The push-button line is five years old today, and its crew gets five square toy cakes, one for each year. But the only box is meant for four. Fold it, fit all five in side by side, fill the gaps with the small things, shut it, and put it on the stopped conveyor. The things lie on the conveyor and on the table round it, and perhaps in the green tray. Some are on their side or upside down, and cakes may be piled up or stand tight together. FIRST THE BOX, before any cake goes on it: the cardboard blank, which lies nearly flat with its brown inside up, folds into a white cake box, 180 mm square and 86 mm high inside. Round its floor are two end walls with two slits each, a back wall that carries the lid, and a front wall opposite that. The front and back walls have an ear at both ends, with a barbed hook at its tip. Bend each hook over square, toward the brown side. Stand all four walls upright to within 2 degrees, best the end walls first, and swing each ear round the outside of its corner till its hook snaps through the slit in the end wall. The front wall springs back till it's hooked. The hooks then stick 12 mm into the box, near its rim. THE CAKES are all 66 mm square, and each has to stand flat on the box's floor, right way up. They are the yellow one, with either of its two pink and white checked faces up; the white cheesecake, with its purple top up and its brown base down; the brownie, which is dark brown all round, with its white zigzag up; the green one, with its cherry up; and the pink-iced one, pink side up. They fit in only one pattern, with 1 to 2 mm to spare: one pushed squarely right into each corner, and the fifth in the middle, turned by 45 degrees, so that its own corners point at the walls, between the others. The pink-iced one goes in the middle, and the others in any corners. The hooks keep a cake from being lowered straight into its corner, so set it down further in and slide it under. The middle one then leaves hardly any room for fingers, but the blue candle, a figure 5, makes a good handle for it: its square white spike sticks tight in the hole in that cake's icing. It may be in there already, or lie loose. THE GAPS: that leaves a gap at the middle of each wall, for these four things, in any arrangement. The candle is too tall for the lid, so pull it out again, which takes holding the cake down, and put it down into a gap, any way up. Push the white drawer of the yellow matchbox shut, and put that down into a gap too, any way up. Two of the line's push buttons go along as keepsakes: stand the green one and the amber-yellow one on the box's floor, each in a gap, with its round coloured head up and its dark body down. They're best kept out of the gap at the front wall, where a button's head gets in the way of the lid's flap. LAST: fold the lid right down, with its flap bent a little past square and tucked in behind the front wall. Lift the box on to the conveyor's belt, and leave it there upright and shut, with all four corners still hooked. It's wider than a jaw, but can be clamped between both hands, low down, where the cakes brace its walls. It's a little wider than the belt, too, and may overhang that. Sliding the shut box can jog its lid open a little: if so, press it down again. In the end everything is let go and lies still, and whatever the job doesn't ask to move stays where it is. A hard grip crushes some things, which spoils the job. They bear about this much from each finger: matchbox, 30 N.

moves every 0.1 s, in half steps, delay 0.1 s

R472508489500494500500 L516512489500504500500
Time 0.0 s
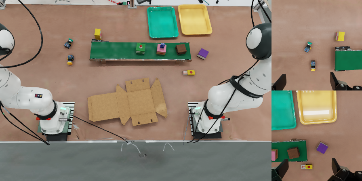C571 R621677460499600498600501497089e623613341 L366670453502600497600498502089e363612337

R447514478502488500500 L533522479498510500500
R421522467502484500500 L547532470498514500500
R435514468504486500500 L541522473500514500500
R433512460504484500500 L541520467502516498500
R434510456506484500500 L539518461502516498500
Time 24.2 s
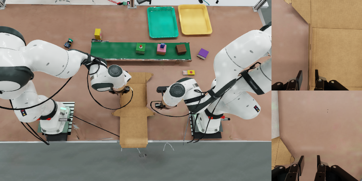C571 R545759313499600500600500506030e625611336 L472763337499600500600501507030e392614319

hold
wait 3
L502470502
L500442502
L481436477
L462440453
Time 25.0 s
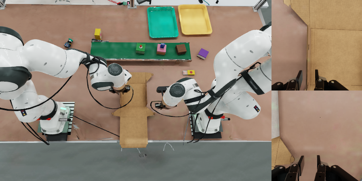C571 R545759313499600500600501507030e625611336 L473758337500600500600500507030e389613317

L452458444500502500500
L438478434502504500500
L430492428
L427500421502504502500
L429504417
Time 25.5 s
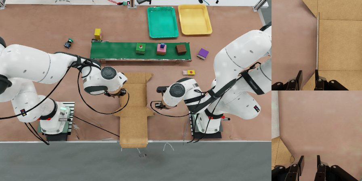C571 R545759313499600500600501507030e625611336 L464753326499600499600501505030e378609310

L433504418502502498500
L439504424
L452502444
L460506455
L467508461504496496500
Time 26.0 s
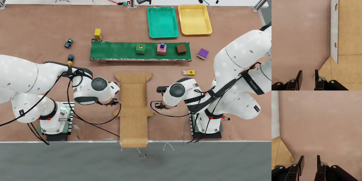C571 R545759313499600500600501506030e625611336 L454754313499600499600502501030e371608304

L471512461
L475512463
L479508467
L483506471502496498500
L485504475
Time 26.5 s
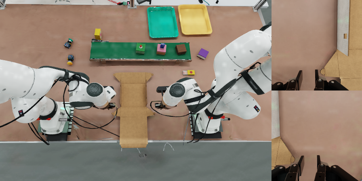C571 R545759313499600500600501507030e625611336 L449757308498600499600502501030e369607302

L487502476
L487502476502496496500
L487502476504496496500
L489500480504496496500
L492498486504496496500
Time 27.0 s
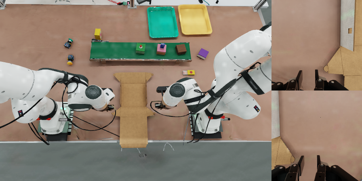C571 R545759313499600500600501507030e625611336 L448758306498600499600502500030e369607302

L494498490502496496500
L496496490502496496500
L496496490502496496500
L498496490502496496500
L496496492502496496500
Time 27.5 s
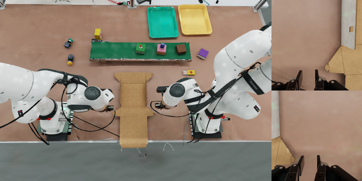C571 R545759313499600500600501507030e625611336 L447758305499600499600501501030e368607301

L498498496
hold
hold
hold
hold
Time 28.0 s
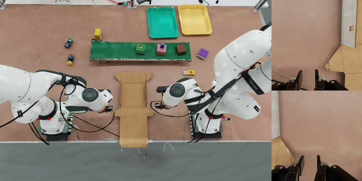C571 R545759313499600500600501507030e623611334 L447757304500600500600500502030e367607301

hold
R497522482500506500500 L500528498
R491546462500510500500 L498556498
R491550458500512498500 L498562496
R497564468502508496500 L498574494
R498570488504506498500 L502578494500504506500
R494570502 L506582496498504506500
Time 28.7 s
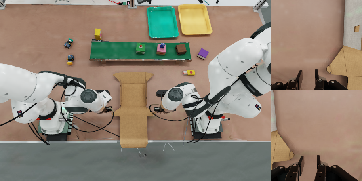C571 R544766306500600497600500502030e613610325 L446764305502600501600498503030e373608303

R494570512506502500500 L508584494496502506500
R496552514508500502500e429516351 L508568492496502506500
R496536514510498502500e452514388 L512550492494502506500
R488522512508498502500e467514419 L522532497496502504500
R480512509506500500500 L530520499
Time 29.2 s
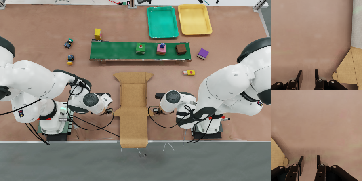C571 R544774306500600499600500502030e602610308 L445772304501600501600499503030e384610308

R474500509 L534512503
R472492507 L534510503
R476486505 L530508503498504506500
R480482507 L526506505498504508500
R480482503 L526504505496504508500
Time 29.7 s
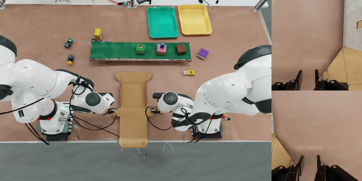C571 R539773308499600501600501503030e599611303 L450770304503600502600497503030e385610308

R480482495 L526504505496504506500
R482482487 L526504501496504506500
R483484483 L526506499496504506500
R487486484496504500500 L524506497496506506500
R492488486 L518510497496506508500
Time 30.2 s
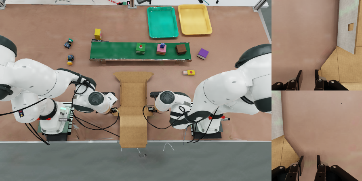C571 R535771309499600502600501504030e600611303 L454768305503600501600497504030e385610309

R498492488496506498500 L512514498496506508500
R502494490496506498500 L508516498496504508500
R502494490496506498500 L506516498496504508500
R502494490496506498500 L504518498496504508500
R502494490 L504518498496504506500
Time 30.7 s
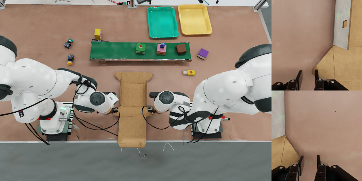C571 R535771308500600501600500503030e600611304 L455768304502600502600498504030e385611309

R500494492 L506516498496504506500
R500496494 L504514498496504504500
R502496496 L504510498
R502498498 L502504498
hold
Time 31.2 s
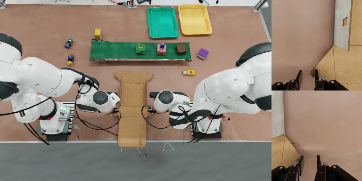C571 R535770307500600500600500501030e600611305 L456771304499600499600501502030e388612310

L498496500
R504502500 L498494502
R504504502 L498494502
R504504502 L498494502
R504504502 L498494502
R502504502 L498494502
R502502502 L498496502
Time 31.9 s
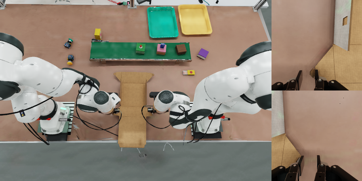C571 R535770307500600499600500501030e601611306 L456771304499600499600501502030e389612311

L498496502
R506472502 L492466502
R510444502 L486438504
R515438527e591494691 L479432533
R520434549494504502500e609500702 L476438567506502498500
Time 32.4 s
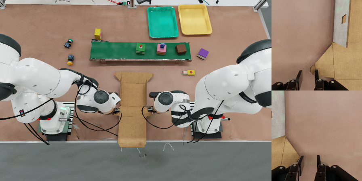C571 R536769309502600505600498504030e604611312 L456766303499600497600501502030e385611309

R516440559490506506500e608504682 L473456579506500498500
R513452577486506506500e599510648 L475476591
R511470580486504506500 L477490595
R509484582492502504500 L481498597
R509494588 L481502599
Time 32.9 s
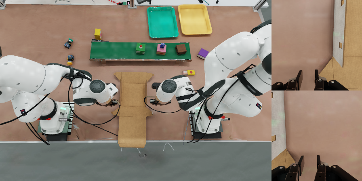C571 R538761323500600500600500500030e616611333 L453761319500600499600500501030e376608307

R511498592 L481502599
R509498596 L483502597
R504496602 L485504600
R500492606e527512535 L488504602
R500492608e525512535 L490504602
